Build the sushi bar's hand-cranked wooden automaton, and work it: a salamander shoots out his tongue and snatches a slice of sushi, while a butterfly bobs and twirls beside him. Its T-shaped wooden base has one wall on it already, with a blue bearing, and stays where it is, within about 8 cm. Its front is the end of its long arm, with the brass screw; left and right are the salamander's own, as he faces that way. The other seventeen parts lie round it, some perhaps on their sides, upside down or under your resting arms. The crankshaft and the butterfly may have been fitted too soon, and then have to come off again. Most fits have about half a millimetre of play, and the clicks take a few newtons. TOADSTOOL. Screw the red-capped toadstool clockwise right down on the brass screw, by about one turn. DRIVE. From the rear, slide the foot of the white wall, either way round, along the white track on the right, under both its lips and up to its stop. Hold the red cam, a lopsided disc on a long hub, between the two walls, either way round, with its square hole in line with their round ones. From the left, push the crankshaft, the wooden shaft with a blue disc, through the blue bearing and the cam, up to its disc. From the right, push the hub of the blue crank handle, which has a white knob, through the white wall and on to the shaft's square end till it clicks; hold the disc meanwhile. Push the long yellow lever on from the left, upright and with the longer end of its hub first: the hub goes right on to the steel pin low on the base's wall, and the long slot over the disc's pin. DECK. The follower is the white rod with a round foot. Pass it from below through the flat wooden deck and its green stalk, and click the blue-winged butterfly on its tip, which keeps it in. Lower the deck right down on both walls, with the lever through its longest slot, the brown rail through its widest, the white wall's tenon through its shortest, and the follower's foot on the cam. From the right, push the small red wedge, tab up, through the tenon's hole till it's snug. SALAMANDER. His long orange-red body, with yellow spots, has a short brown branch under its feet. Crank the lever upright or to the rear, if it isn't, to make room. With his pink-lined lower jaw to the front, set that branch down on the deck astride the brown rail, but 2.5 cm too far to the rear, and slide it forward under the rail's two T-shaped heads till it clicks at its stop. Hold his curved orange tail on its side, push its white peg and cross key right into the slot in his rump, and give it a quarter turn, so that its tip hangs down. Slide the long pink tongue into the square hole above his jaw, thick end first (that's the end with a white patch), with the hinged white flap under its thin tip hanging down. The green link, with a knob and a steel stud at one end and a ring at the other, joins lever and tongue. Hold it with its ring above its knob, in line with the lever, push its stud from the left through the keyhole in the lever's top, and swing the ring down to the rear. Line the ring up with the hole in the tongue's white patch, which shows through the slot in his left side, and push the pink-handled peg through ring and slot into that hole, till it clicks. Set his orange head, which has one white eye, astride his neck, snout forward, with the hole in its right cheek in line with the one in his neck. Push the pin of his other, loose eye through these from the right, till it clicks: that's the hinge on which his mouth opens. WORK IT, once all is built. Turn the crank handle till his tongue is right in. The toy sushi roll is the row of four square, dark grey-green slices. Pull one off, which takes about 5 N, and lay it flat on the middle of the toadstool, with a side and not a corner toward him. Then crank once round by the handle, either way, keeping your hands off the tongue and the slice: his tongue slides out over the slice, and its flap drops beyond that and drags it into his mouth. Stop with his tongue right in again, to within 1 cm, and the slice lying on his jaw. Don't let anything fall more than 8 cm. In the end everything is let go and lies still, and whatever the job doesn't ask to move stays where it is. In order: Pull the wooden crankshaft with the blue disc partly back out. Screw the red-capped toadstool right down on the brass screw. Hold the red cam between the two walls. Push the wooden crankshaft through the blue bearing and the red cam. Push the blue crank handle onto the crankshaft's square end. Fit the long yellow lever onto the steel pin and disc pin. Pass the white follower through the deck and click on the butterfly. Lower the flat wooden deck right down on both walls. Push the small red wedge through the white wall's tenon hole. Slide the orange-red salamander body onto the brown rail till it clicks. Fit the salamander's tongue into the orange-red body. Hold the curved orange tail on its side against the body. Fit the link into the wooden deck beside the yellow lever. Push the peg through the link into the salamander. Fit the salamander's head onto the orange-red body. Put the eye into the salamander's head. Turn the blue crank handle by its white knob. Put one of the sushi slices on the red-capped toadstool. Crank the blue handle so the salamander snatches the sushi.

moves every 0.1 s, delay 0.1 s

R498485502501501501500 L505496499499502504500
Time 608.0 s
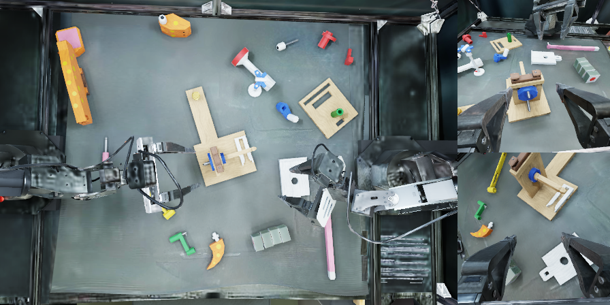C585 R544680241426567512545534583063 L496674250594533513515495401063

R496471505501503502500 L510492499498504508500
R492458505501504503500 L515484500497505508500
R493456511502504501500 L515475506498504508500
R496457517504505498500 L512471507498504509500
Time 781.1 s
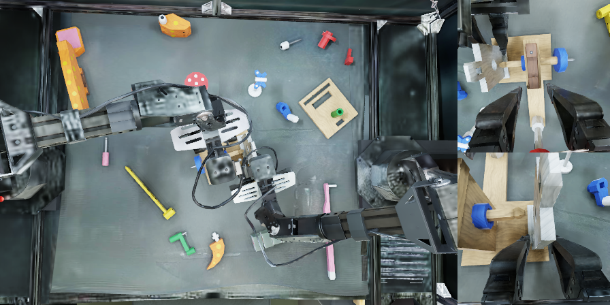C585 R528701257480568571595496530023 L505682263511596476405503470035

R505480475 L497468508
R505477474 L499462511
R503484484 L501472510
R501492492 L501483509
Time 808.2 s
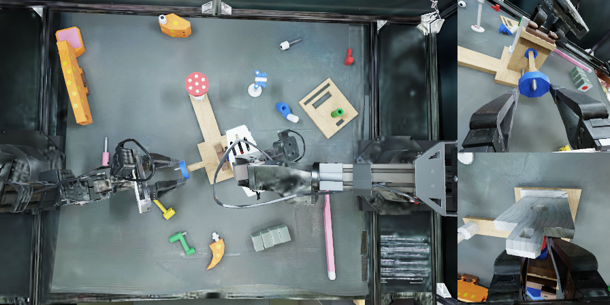C585 R518693259492597523533525409017 L487693248595523521529453417043

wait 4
L501500500
L503500500499500499490
L504500501
L504499501
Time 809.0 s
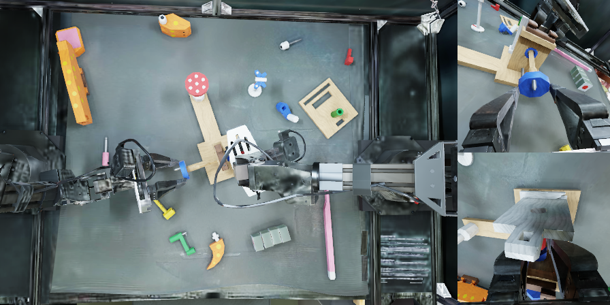C585 R518694259492597523533524409017 L487693248595523520529453416043

L505498502
L507498502
L508497503499498498490
L509497503498498498490
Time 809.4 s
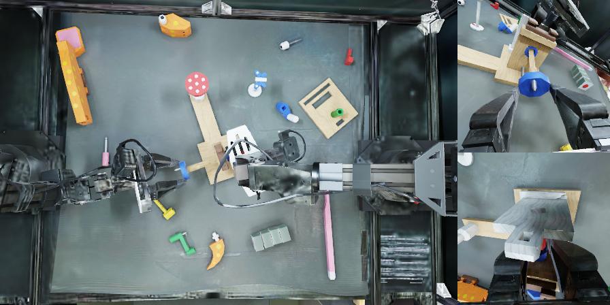C585 R518694259492597523533524409017 L488694248595524520529454416043

L509496503498499497490
L509496504499499497490
L510496504
L510495505499498497490
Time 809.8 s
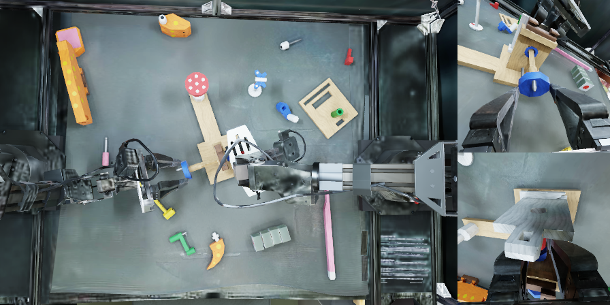C585 R518694259492597523533524409017 L489694248595523520529453417043

L510496505499498498490
L511495505
L510496505
L512495506500499497490
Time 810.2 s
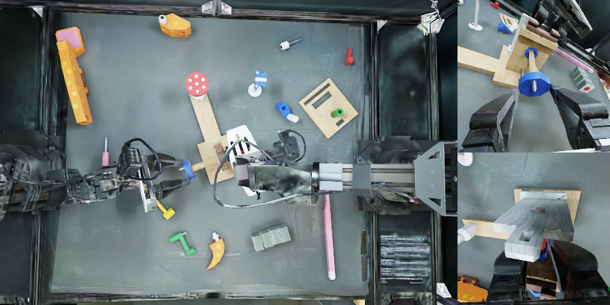C585 R518694259492597523533525409017 L490694248595524520529453417043

L511494505500499497490
L510493506499498497490
L509493505499498497490
L508493506499498497490
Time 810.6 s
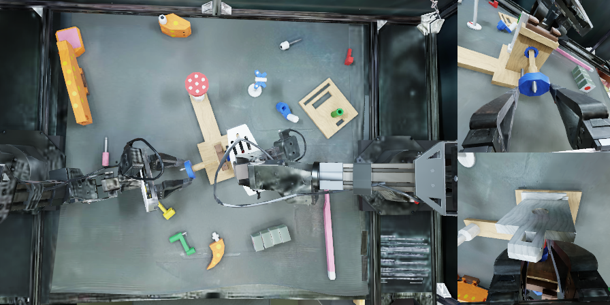C585 R518693260492597524533525409017 L491695248595524520529453417043

L508492506500498496490
L508492506500498496490
L508492505499498497490
L508492506499498497490
L508492506499498497490
L508492506499498496490
L508492505499498496490
L508492506499498497490
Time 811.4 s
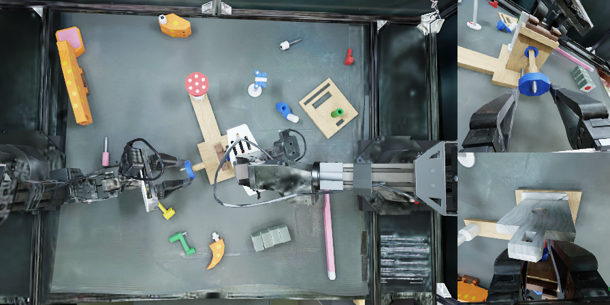C585 R518693260492597524533525409017 L491695248595524519529453416043

L508492506499498497490
L508491506499498497490
L507492505499498497490
L506492505498499498490
L505493504498500499490
L504493504498500500490
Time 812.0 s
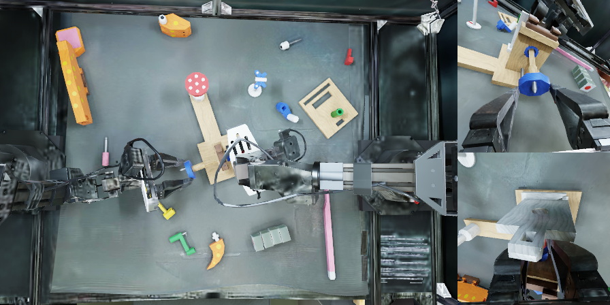C585 R518693260492597524533525409017 L491695248595525519529453417043

L503494504498499500490
L501494503498500500490
L500494502498500500490
L499495502498500501490
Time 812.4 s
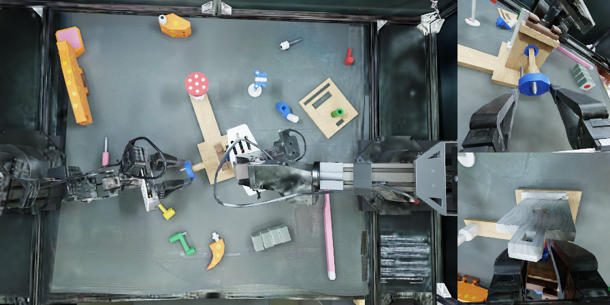C585 R518693260492597523533525409017 L491695248595527517529453417043

L499494502498501501490
L500494502497501502490
L500493502497501502490
L500493503496501502490
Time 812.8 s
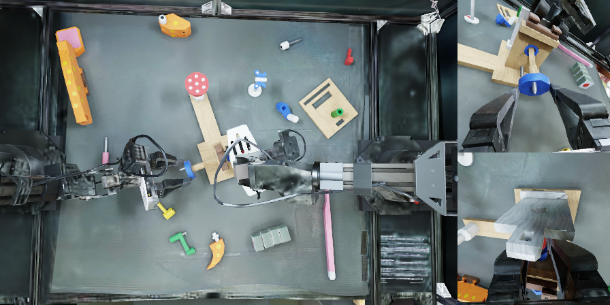C585 R518693259492597523532524409017 L490694248594531515529452418043

L500494503
L500495502
L500496501
L501496502
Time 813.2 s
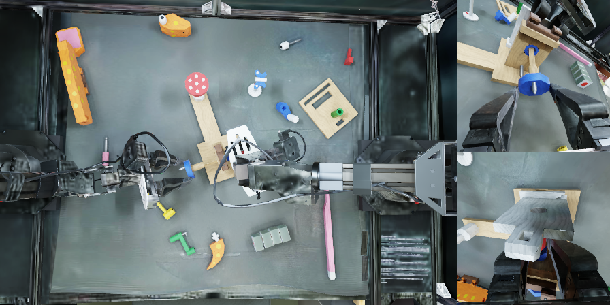C585 R518694259492597523533524409017 L490694248593533514529451418043

L501496502
L501496502
L501497502
L501496501
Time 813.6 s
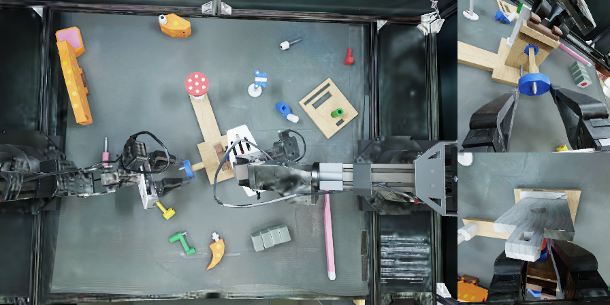C585 R518694259492597523533524409017 L490694248593533514530450419043

L501496502
L502497501
L501498501
L501498501
L501498500
L501498501
L501498500
L501498500
L501498501
L501498501
L501498500
L501498500
L501498501
hold
hold
R500500502
R499498502
R500498501
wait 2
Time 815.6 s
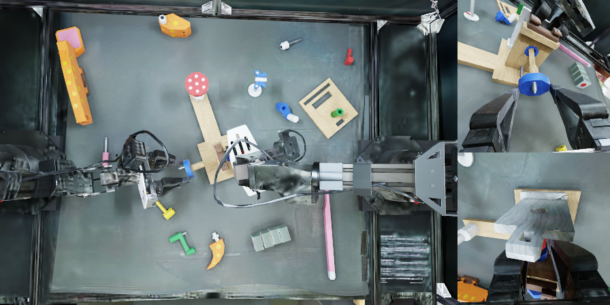C585 R518694260493597523533524409017 L490693248594533514529450419043

hold
R499498501
R499498501
hold
hold
R499499501
R499499501
R499498501
hold
R498499500
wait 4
L501500500
L502499501500500501490
L503498501499501502490
L504497502
L504498502
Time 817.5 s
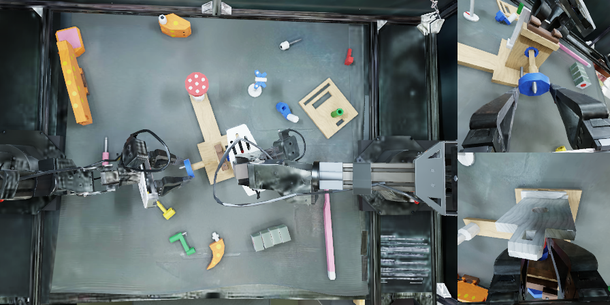C585 R518693260492597523533524409017 L490693249593534513530450419043

L505499501
L505499502
L505499502
L505500502
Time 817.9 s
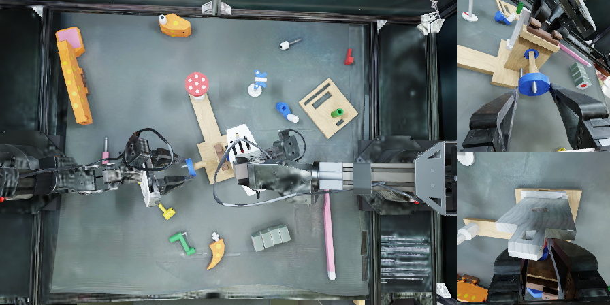C585 R518693260492597523533524409017 L491693249593534512529450419043

L506500502
L505500502
L505500501
L504500501
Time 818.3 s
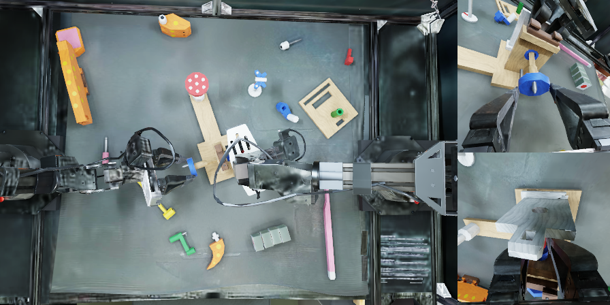C585 R518693260492597523533524409017 L492693249593535512529450419043

L504500501
L504500501
L503500501
L502500501
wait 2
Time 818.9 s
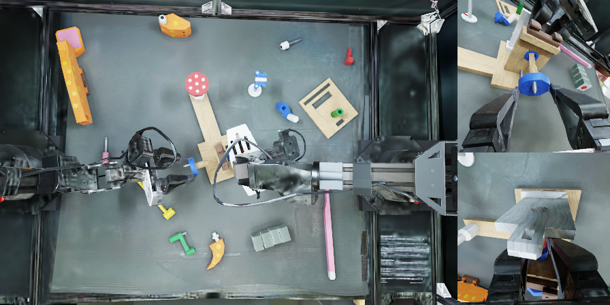C585 R518693260492597523533524409017 L493693250593534513530449419043

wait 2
L502500501
L504500501500499499490
L505501501
L504502501500500499490
L504501501
L504501501
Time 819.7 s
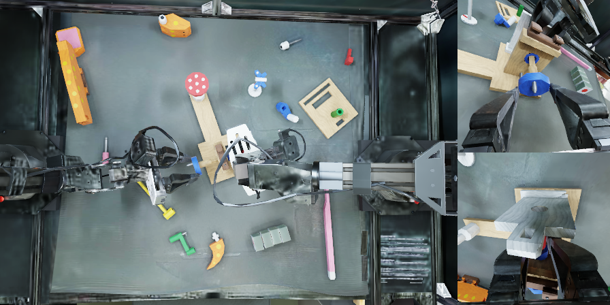C585 R518693260492597523533524409017 L495693250594533513529449419043

L504501501
L504501501
L505501501
L505501501
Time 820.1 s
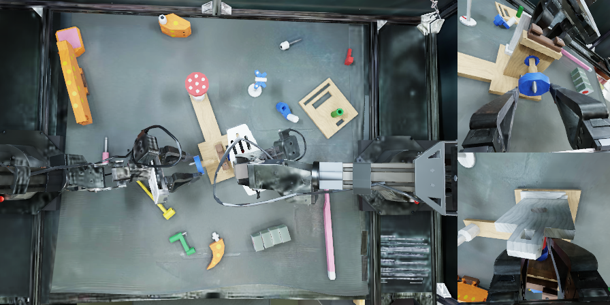C585 R519693260493597523533524409017 L496693251594533513529449419043

L503502501
R498499500 L503500500
R498499500 L502500500
R497499499
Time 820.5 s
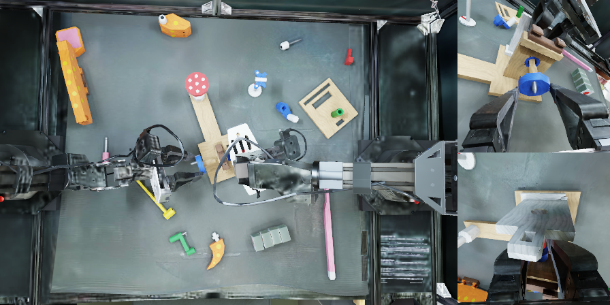C585 R519693260494597523532524409017 L497693251594533513529449419043

R498499500
hold
hold
hold
